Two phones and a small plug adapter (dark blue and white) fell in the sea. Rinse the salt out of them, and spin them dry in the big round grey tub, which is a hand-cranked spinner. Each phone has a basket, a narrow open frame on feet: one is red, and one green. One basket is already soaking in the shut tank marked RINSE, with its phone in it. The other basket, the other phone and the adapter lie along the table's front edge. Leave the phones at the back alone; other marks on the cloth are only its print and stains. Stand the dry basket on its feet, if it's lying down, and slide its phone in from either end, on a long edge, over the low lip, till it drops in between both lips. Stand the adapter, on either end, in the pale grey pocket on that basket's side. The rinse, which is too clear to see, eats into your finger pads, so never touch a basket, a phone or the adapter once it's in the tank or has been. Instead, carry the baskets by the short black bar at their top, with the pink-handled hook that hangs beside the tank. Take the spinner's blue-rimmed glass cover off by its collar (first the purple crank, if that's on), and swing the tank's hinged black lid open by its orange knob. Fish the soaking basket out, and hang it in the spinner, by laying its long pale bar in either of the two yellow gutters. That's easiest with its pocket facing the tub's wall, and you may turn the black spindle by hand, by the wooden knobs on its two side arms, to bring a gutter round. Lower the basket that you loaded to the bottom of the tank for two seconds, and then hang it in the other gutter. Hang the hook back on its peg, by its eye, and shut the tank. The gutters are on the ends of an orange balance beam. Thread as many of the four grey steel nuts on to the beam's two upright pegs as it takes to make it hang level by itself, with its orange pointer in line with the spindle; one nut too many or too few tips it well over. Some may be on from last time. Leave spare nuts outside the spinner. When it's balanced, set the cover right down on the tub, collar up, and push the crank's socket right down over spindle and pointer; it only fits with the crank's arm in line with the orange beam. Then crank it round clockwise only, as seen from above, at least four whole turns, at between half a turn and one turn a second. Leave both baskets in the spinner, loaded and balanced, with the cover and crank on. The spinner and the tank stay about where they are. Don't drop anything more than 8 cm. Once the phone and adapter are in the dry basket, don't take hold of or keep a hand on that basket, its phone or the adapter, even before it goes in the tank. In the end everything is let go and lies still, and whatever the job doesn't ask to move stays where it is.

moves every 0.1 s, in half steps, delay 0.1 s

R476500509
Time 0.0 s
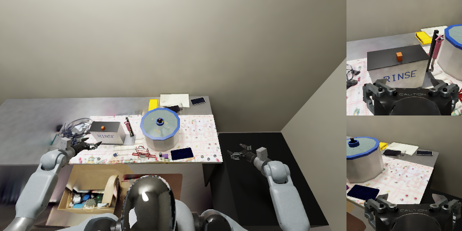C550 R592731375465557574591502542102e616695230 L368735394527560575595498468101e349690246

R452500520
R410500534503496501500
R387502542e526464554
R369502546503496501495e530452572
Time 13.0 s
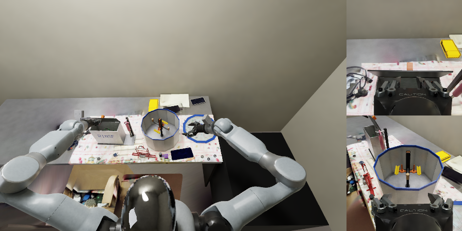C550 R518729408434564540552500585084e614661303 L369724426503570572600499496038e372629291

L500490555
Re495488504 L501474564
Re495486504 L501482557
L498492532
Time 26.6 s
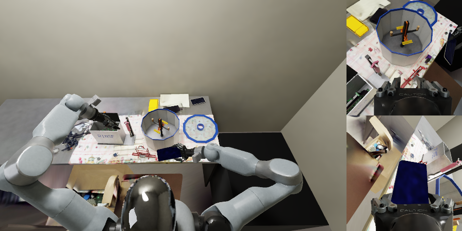C550 R492748375419552529478428566084e614665305 L417702395543589515557486419038e391615295

R409432523540488514490 L525472506496516506500
R409442541539488512490 L510488502499508503500
R412452553535490512490 L504496503
R415458564534492511490
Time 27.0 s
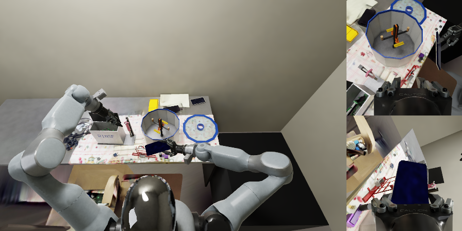C550 R474734381412533534482410540084e608665315 L421697396541591508550485414038e398613300

R415460567534492511490
R415460569534492511490
R416460571532494511490
R422460568532494511490 Le512496503
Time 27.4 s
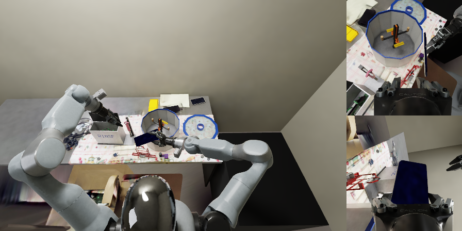C550 R455725394408518535487402516084e595667330 L421697396541591509550485414038e398613300

R426464564529494510490 Le512494503
R447474552521496508490
R463480538516498506490
R483490521508500503490
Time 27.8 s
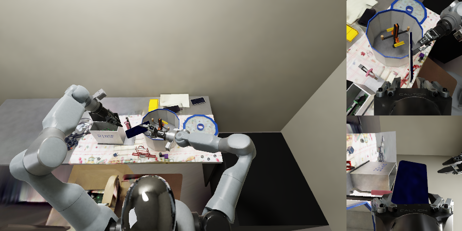C550 R442718404406506533493400498084e582670340 L421698396541591508550485415038e399613301

R494498507
Re504510498
hold
hold
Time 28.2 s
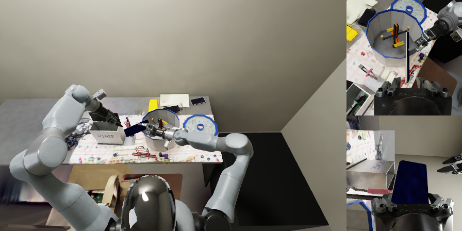C550 R440717406406504533494400495084e581671341 L421698396541591508550485414038e399613301

hold
hold
L510522502
L520546504
L531572501497500499500
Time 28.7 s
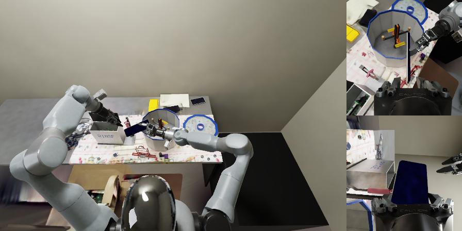C550 R441718406406504533494400495084e581672341 L422700397541591510550486415038e399613301

L538584500495500498500
L532568498
L523548498
L512520501500500500462
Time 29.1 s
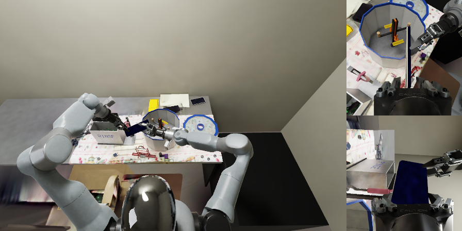C550 R441718406406504533494400495084e581672341 L428713397542591508550484415038e399615305

L505510497500500500462
L502502499500500500474
L502502499500500500491
L502502499499500498491
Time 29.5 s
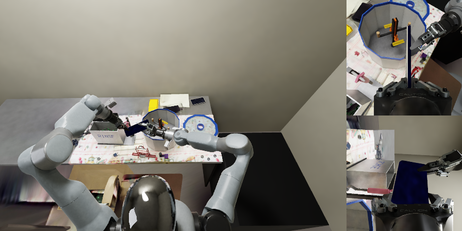C550 R441718406406504533494400495084e581672341 L428715397542591508550484415009e399616305

L502500499499500498491
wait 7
R499500498500498500517 L479496499504498503491
R499500498500498500517 L458492500509494505491
R522500494500500500515 L420486505515490508491
R543502484499500498506 L401484505518488509491
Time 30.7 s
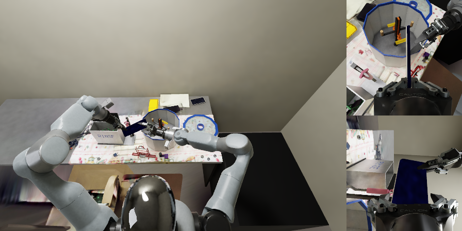C550 R441717406406503533495400495097e582671340 L423714397540591512553488416009e397615303

R573504476 L404514503517500508491
R588504467496502500500 L417544502512512506491
R580508478483508501500 L437582499504524503491
R559512485472510502500 L448596502503532501491
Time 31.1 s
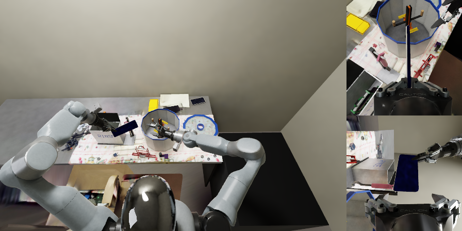C550 R456716403406504535495400498100e593670332 L406719398537591519549499413009e389618299

R555512494461514503490 L455604504501536502491e461574554
R561516502453520504490 L457602507501536502491e467578556
R562516500452522505485 L460600510502538499491
R561518498452520505491 L456600510503538501491
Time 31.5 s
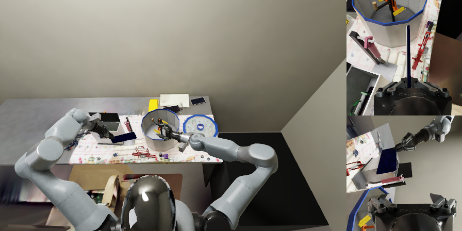C550 R469719403411512545501404527091e602669323 L398742397541591508523498403009e383633310

R564516500452520505488 L454600511503536501491
R565516502450522506492 L454598511503536501491
R565514502449522504488 L459584511504530503491
R563514501451522503492 L468568513504524503491
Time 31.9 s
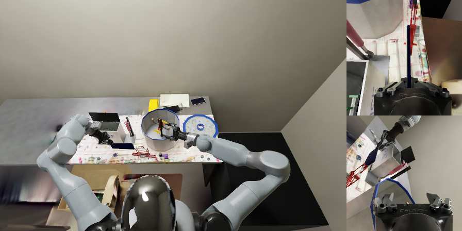C550 R483722404419526552512421560078e609667313 L390763396542591496495498400009e382651322

R564512505452522505488 L491540513503514501491
R563512503452522507492 L506526508503506501491e495522504
R565510507452522505488 L509506509e491506495
R565510507452522505491 L505500506
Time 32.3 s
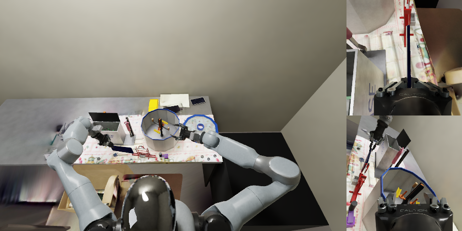C550 R496725405426543552527448581065e614666306 L388772397541591493486499401009e382660326

R567508510452524505488
R569512509450524506492
R562508510456520505490
R558508510461518505493
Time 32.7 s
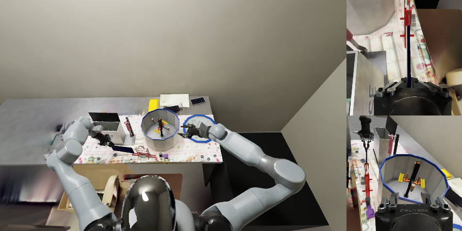C550 R509728406432558545543481588052e615665303 L389772398542591493486499401009e381661326

R541506507471514505493
R528502507481510502500 Le489504492
R512502501489504501500 Le489504492
hold
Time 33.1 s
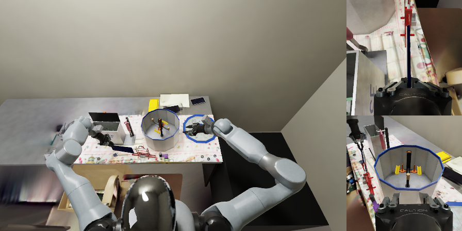C550 R518729408435564540552499586045e615664303 L388772398541591494486500401009e381661326

R498500496
R497500495
R497500495
R497502495
R497502495
R498502496
R498502496
R497502495
R498502496
R498502496
R497502495
R498502496
R498502496
R497502495
R497502495
R498502496
R498502496
R498502496
R498502496
R496502497
R498502496
hold
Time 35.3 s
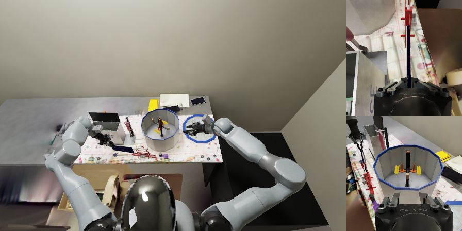C550 R518729408435564540552500586044e615663303 L388772398541591494486500401009e380661325

hold
L506504495
L513510490498498501491
L519510489
L523506493
L527502496
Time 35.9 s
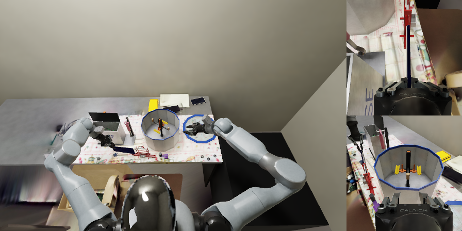C550 R518729408435564540552500586044e615663303 L391774396541591494487499401009e380660325

L530502497
L531502496e497494495
L533500495e495494494
L540496496
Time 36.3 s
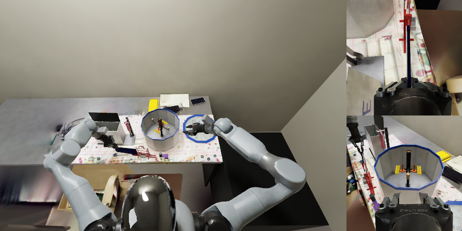C550 R518729408435564540552500586044e615663303 L396774396540591493487498401009e380658324

L544496495
L552498493
L558500492
L561500489
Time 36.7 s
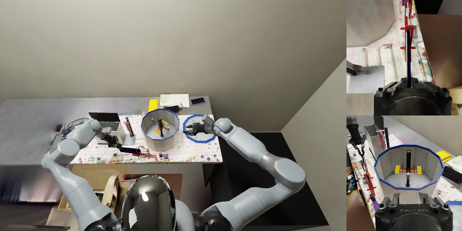C550 R518729408435564540552500586044e615663303 L404774395541591494487499401009e381655324

L561500489
L561500489
L564500490
L564498490
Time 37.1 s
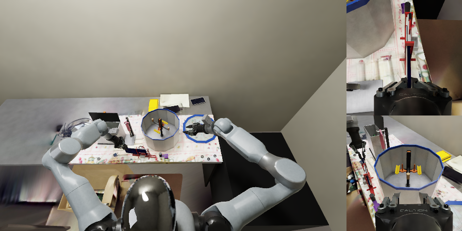C550 R518729408435564540552500586044e615663303 L416774393541591494487499401009e383652324

L562498491
L548500493
L537502494
L521510497
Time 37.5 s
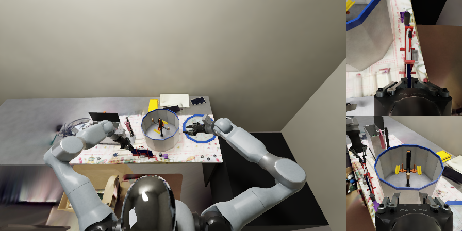C550 R518729408435564540552500586044e615663303 L426775392541591494487499401009e386650325

L511516499
L504512500
L503504501
L504498503
